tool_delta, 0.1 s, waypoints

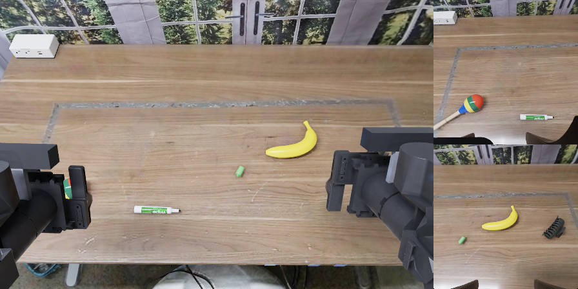R 234 515 209, -2 64 77, 100 2 1, 74. L -263 517 186, -2 64 77, 100 4 -1, 69. Camera 765, 0 87 50, 100 1 0

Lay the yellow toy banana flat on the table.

R513502565484492516500 L473516545481479538493
